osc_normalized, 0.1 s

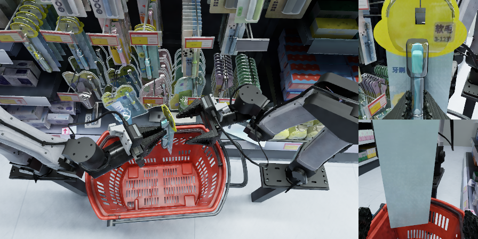R 82 -41 589, -34 94 -1, 94 34 -4, 82. L 48 20 639, 52 -86 5, -86 -52 1, 13. Camera -206 -25 1222, 45 0 -90, 3 -100 2

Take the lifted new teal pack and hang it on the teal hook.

[0.015, 0.010, -0.011, -0.053, 0.028, -0.027, -0.74, 0.065, 0.065, 0.021, -0.007, 0.008, 0.051, 1.00]
